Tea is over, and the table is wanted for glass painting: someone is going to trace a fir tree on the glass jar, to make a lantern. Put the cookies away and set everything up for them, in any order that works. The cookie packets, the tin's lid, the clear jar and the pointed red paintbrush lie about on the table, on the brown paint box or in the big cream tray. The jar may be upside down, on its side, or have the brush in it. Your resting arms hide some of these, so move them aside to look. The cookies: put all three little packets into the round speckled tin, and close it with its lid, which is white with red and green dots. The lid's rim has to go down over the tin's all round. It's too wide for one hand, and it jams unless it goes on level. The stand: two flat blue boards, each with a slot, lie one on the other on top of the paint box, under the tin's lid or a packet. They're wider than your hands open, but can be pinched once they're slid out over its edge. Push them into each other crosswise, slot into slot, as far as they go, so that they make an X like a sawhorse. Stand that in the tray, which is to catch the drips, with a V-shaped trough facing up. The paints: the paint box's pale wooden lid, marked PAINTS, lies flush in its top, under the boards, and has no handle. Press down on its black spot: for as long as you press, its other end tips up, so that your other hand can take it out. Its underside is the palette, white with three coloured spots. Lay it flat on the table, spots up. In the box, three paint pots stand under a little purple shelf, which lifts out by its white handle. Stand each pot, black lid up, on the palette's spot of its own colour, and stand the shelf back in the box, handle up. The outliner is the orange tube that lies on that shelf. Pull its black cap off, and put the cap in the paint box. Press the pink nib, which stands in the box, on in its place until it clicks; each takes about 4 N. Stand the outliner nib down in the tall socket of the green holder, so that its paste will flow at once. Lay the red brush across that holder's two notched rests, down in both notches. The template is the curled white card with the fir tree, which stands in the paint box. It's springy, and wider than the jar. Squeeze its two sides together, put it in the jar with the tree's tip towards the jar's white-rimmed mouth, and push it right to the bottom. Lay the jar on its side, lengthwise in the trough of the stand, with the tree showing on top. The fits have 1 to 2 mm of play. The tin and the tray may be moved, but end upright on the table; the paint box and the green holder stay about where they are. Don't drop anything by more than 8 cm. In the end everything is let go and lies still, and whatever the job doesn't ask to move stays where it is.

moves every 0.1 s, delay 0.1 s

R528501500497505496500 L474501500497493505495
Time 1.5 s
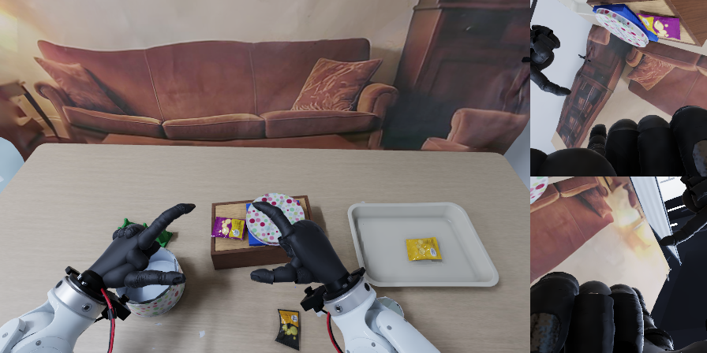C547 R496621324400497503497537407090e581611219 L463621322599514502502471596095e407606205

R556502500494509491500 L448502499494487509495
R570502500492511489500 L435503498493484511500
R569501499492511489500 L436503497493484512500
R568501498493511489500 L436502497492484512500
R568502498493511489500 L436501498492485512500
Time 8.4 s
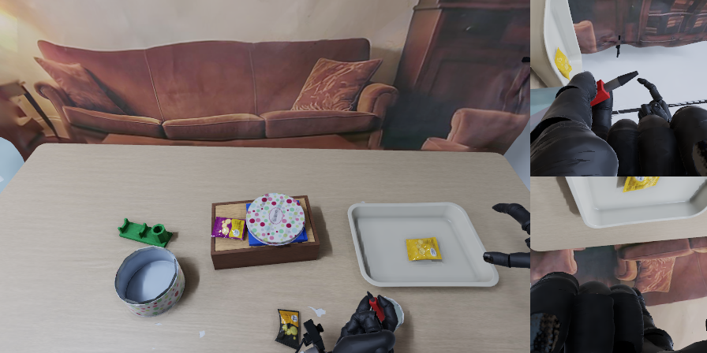C547 R608625324437563546449511415090e609574196 L552651309539539583582445487010e438613256

L492464505
L493462505
L492463505
L492463505e480489514
L495476504e488492512
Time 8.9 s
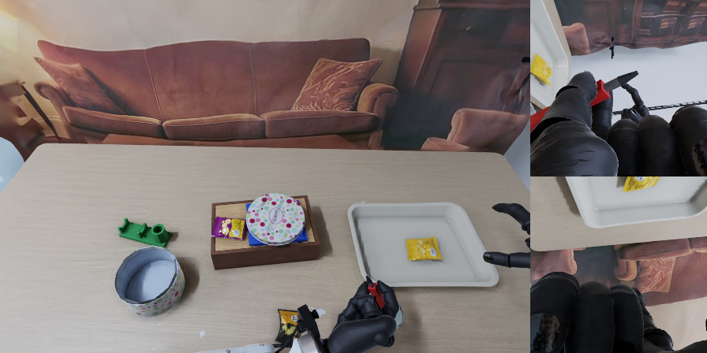C547 R608625324437563546449511415090e609574196 L547634312539540583582445488010e428610259

L500490500
L501500498
hold
hold
R495510508510509489484 L475501509487493498494
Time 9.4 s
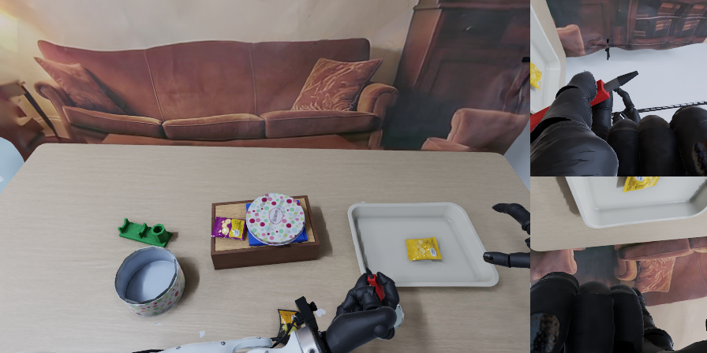C547 R608625324437563546449511415090e609575196 L547632312540539583582444487010e424608261

R489520516520517478484 L450501519473487495494
R474534522519510473494 L436497524474486494494
R473540530515502470500 L436493524480489494494
R483539532497490474500 L434496525482490495494
R489536530479483479500 L433496525483491495494e456479483
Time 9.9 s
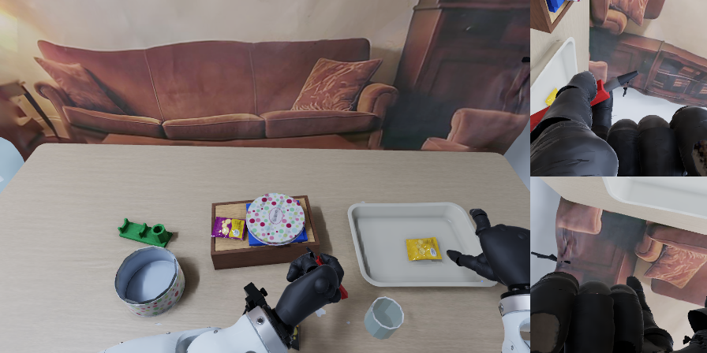C547 R603638334473568568454553429074e606587206 L521633322529567569577441525010e406603257

R501519528472483478500 L434495525483491496494e459477481
R502515523469485479500 L433495526483490496494
R503512521469487478500 L434494527483490496494
R504510521470489477500 L433495527484491496494
R501503515483494487500 L433494528484491496494
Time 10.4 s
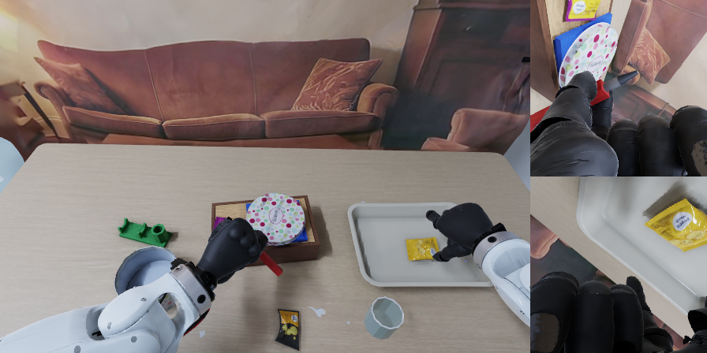C547 R602651345494599516491515402074e616579228 L487633334525585547566450556010e387590250

R499496510497498497500 L432494529484491496494
L433493529484491496494
L431495530484490497494e486478491
L430495530484490498494e490482494
L430496530484490497494
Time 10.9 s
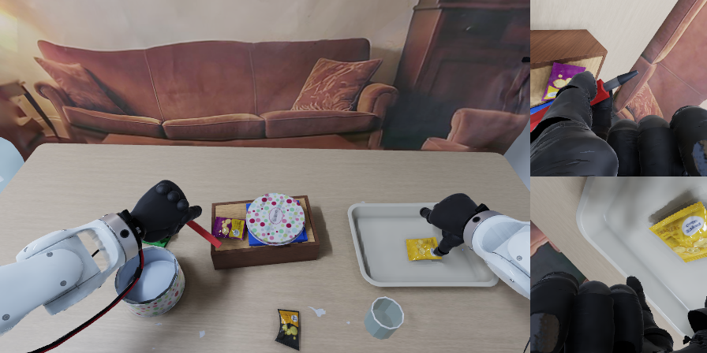C547 R603651348501600507496507400074e615580234 L455633346526594521552468579010e377576246

L428496531484489497494
L428495531484489497494
L428497531484489497494
L429500531483489497494
L439520527485490497494
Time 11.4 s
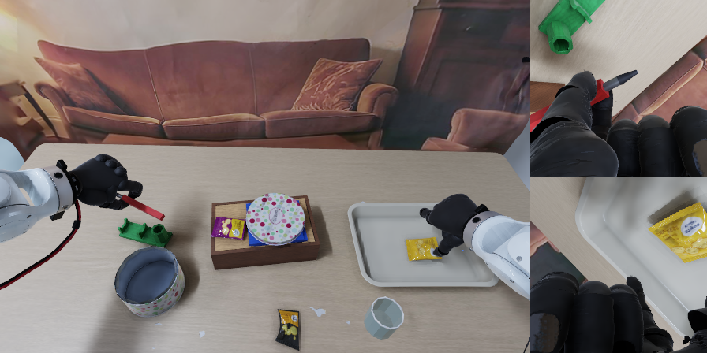C547 R603651348500600507496507400074e615580234 L417633360531595491535497594010e378573252

L448538524487491497494
L464559515488493497494
L473566511490493497494
L486542505494496499494
L493514501498498500494
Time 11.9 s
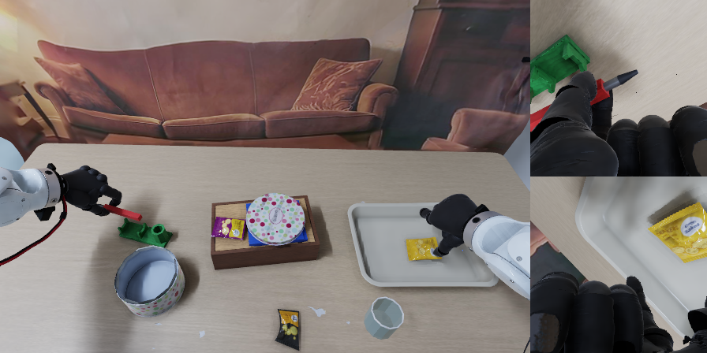C547 R603651348500600507496507400074e615580234 L402655367536591479526512596010e388580265

L498497503
hold
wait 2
L498508500498499501494
L498515499497499501494
L500517498
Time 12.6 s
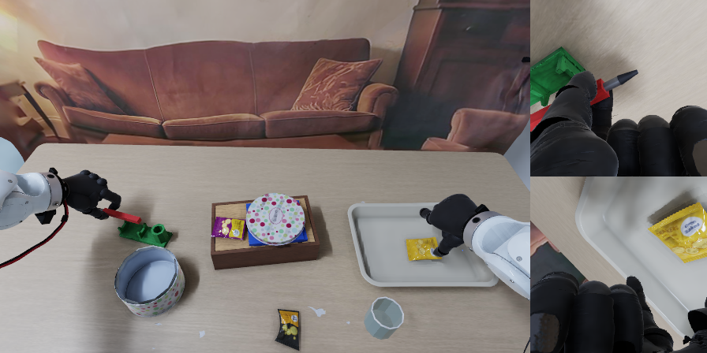C547 R603651348500600507496507400074e615580234 L400659368536591477524515596010e391581268

L500514499498499501494
L500511499
L501509500
L499508500
L500508500
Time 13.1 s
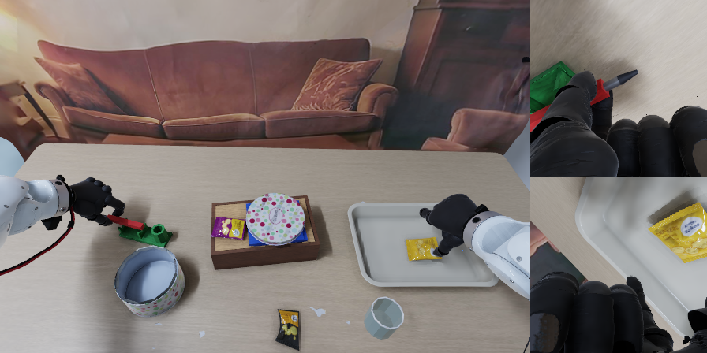C547 R603651348500600507496507400074e615580234 L400664368535590476523516596010e394582271

L500506499
L498502500500500500521
L496500501500500500521
L497499501500500500513
hold
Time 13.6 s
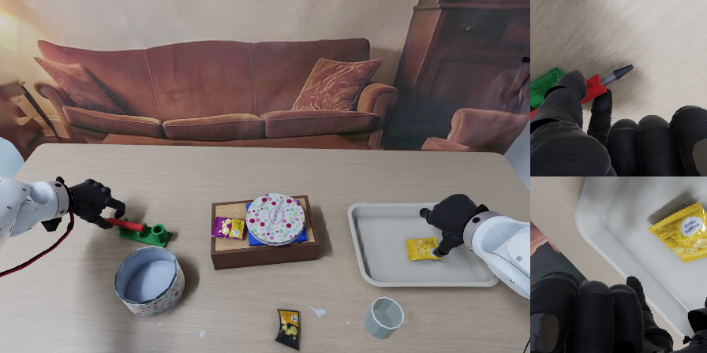C547 R603651348500600507496507400074e615580234 L399666368535591476523516596023e395582272

hold
hold
hold
hold
hold
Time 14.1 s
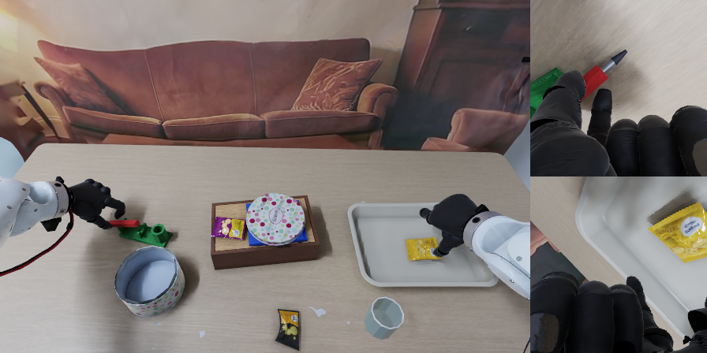C547 R603651348500600507496507400074e615580234 L399666368535591476523516596024e395582272

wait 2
L496503500504501499500
L491506501509501498500
L486511499510501498500
L486512497510501498500
L495508497506500499487
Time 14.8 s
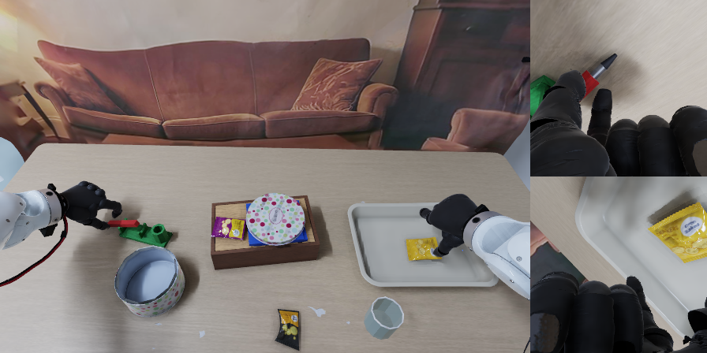C547 R603651348500600507496507400074e615580234 L396667369538592487526503597024e396583272

L502506496501499500487
L505503498500500500481
L503500500500500500489
L500500500500500500494
L500500500500500500494
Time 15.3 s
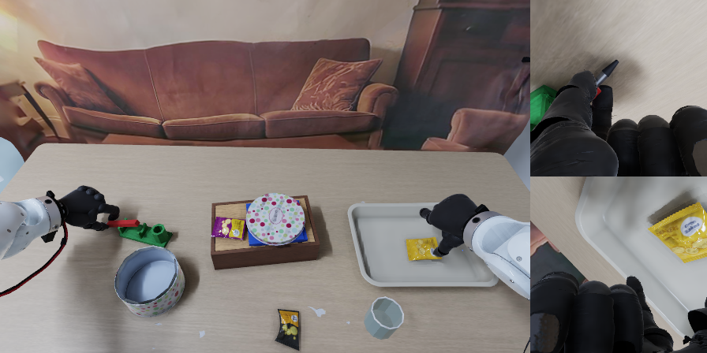C547 R603651348500600507496507400074e615580234 L396669368538592490526500597010e395584270

L500501500500500500494
L505495499502500508494
L510489498504501517494
L519487496506503522494
L525488497507504524494
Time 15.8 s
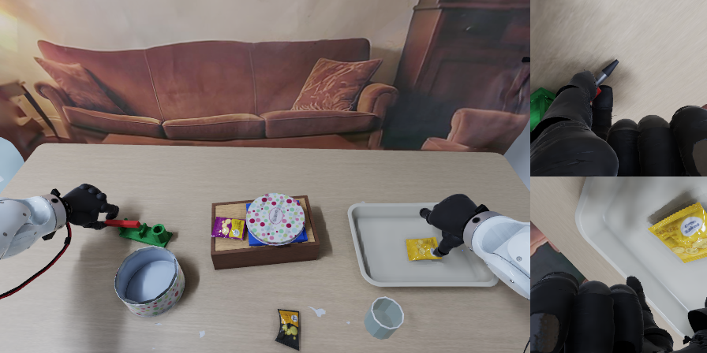C547 R603651348500600507496507400074e615580234 L396666368521597494525501597010e389584264

L519494496504503514494
L511499496501502503494
L500501498
hold
hold
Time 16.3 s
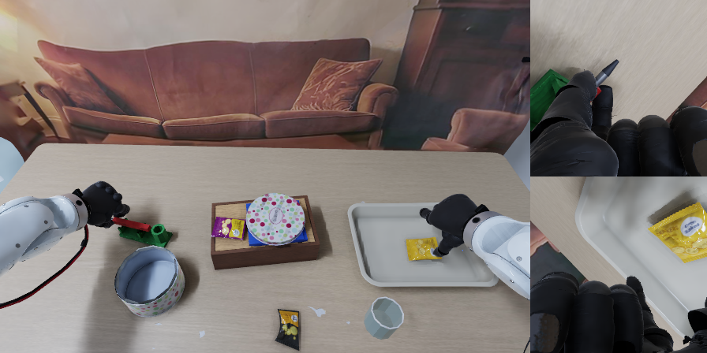C547 R603651348500600507496507400074e615580234 L401664367505600498527500596010e385582259

hold
L501504499499501501494
L502506499498503502494
L503505500498502501494
L502502501500501500514
L501502499500500500507
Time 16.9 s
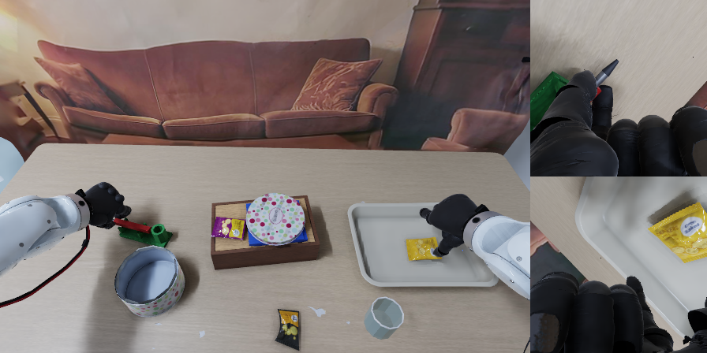C547 R603651348500600507496507400074e615580234 L402665367503600497529502596010e386583260

L501502499
hold
hold
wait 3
L499500500500501500514
L496498500500500500514
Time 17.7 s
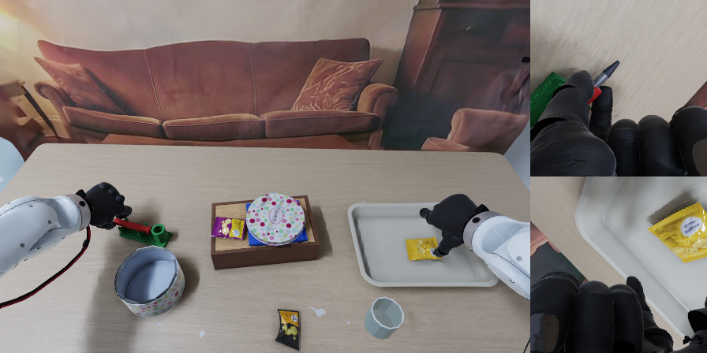C547 R603651348500600507496507400074e615580234 L402665367503600497530502596016e386583260

L496498500500500500508
L496497501
L498498502
L498498502
L498497502
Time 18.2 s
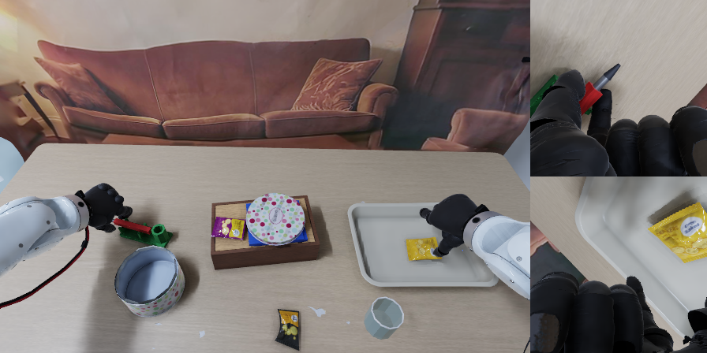C547 R603651348500600507496507400074e615581234 L401666367503600496530503595025e386583259

L499497502
L499497502
L499497502
L499497502
L499498502
L499498501
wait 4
R500509500
R500519500
R500525499
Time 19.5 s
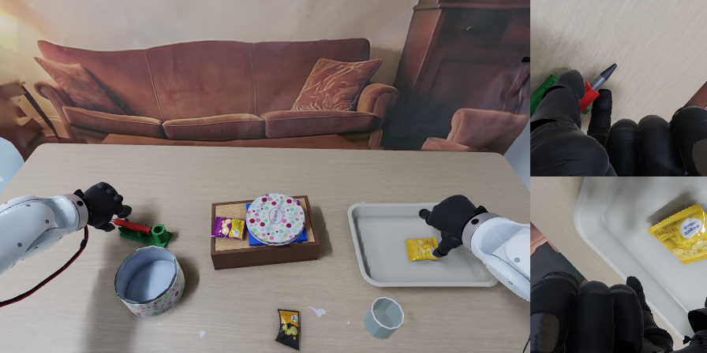C547 R602653348501600507496507400074e615582234 L401665367503600497530502595025e386582260

R500524500
R501524500
R501524500
R501517500
R501510501
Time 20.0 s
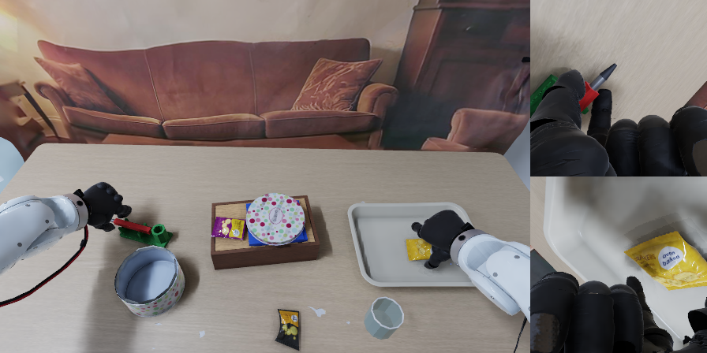C547 R602665347500600507496507400074e611588236 L401665367503600497530502595025e386582260

R498504502500501500489
R494502501500501500489
R491501501500500500485
R489502501500500500490
R493502500500500500460
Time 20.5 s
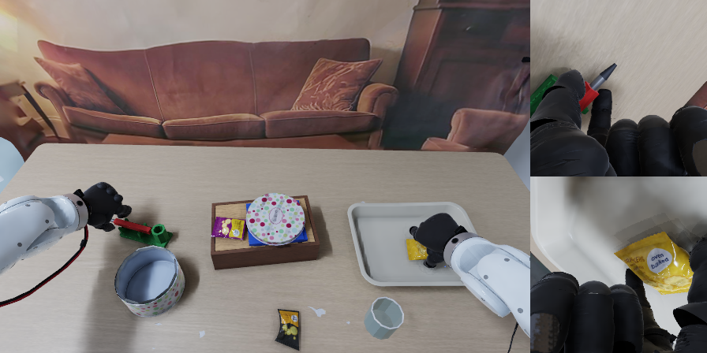C547 R600668348501600507495507400054e609590236 L401665367503600497530502595025e386582260

R496501500500500501460
R498501499500500500460
R498501499500500500460
hold
R499488499
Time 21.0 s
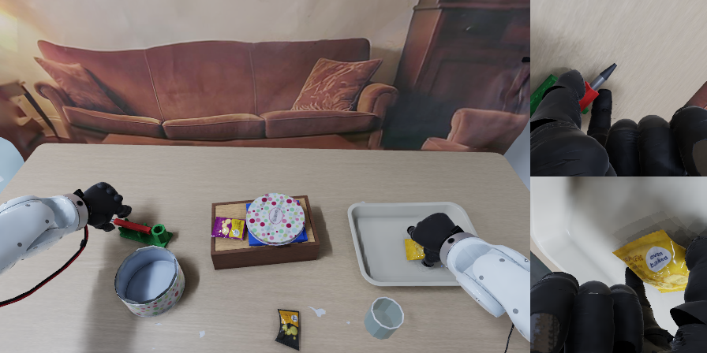C547 R599668348501600507495507400054e610589236 L401665367503600497530502595025e386582260

R499476499
R500466502
R500466502
R499479501
R500492501
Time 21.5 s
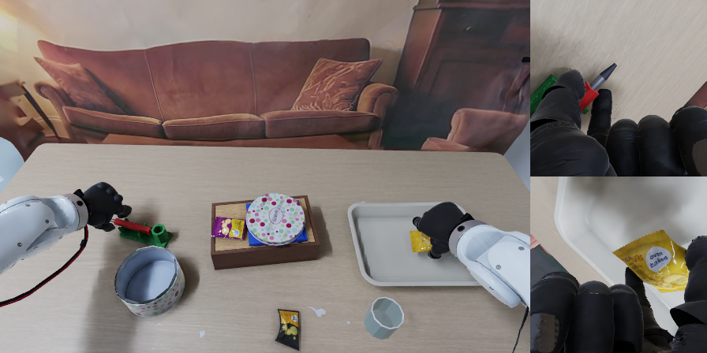C547 R599656348500600507495507400054e613585235 L401665367503600497530502595025e386583259

hold
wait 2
Le506513495
Le513525490
Le518531488
Le521529490
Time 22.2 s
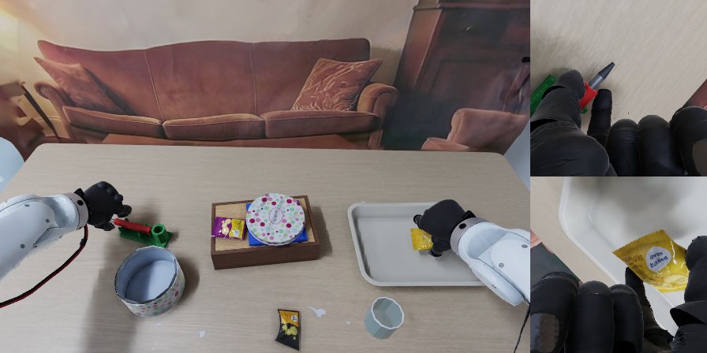C547 R599655348500600507495507400054e613584235 L401665367502600497531503595025e389588257

hold
hold
hold
L500502499
hold
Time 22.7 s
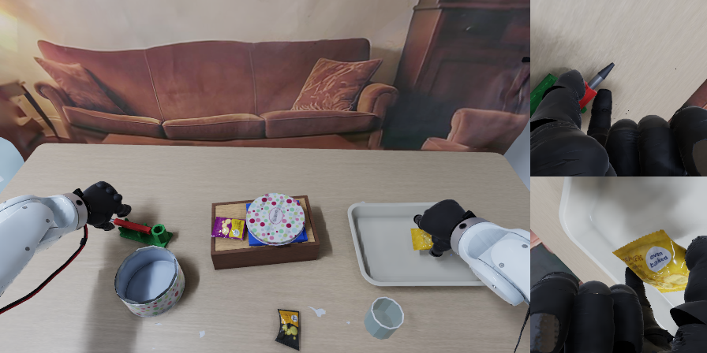C547 R599655348500600507495507400054e614583235 L401665367503600497530502595025e392594254

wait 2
R491471499499496500490 L500484499
R482443498498492499490 L500467498
R466432501500489499490 L494455485503491491500
R454442498499488499490 L489455468506483483500
R438466495499487499490 L483461454506480479500
R429482496500488499490 L485461451507479477500
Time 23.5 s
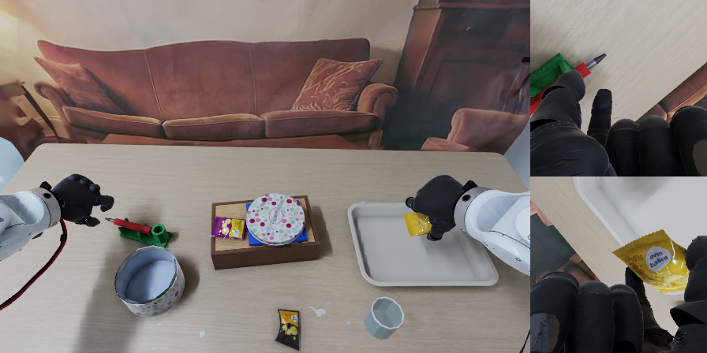C547 R585633346502600502510502400054e617576236 L398648359521598503513494599025e386592242

R421497492498488500490 L490478469504487487500
R421497494498488500490 L496494488501497498500
R422497494498488500490
R421497494498488500490
R422497494498488500490
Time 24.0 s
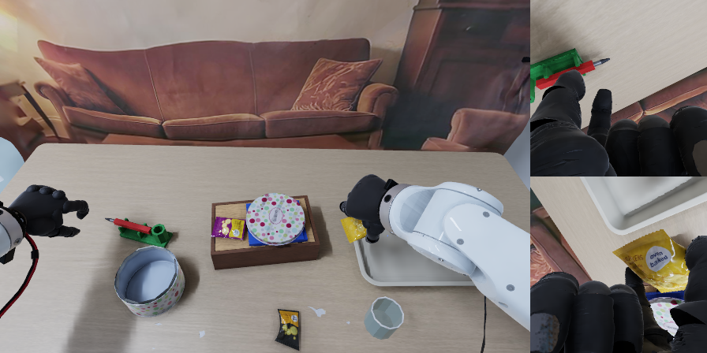C547 R549631342504600498529497404054e606590247 L395641349535593512497489599025e382589226

R422497493498488500490
R424498493498488499490
R424499493498488499490
R424499494498488499490
R424499493498489499490
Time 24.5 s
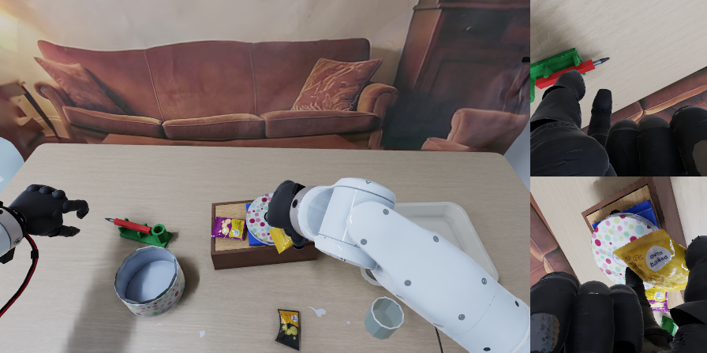C547 R511630338506600495548493412054e585601262 L395640349534593512497488599025e382588226

R424499493498489499490
R425500493498488499490
R426500494498488498490
R426499493498489498490
R426500493498489498490
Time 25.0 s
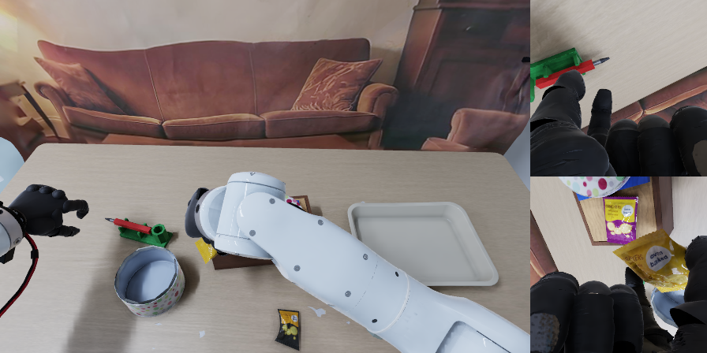C547 R474630335509599492564488424054e558602274 L395640349534593512497488599025e382588226

R426501493498489499490
R433517495497489498490
R440532495497489498490
R464546497498493497490
R482548499499496498490
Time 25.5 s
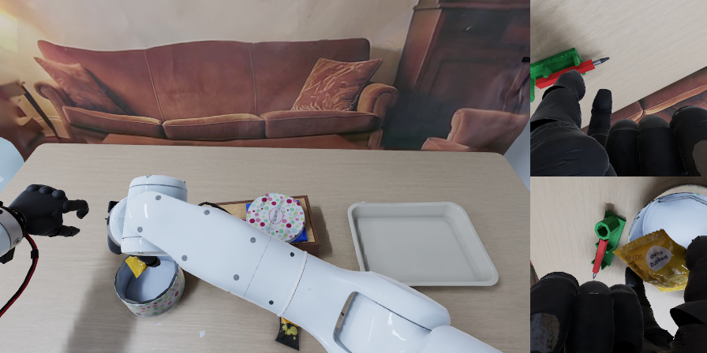C547 R438640331512599489578484439054e533595278 L395640349534593512497488599025e382588226

R495547501
R499543499
R501541498
R501541499
R502525501500500499516
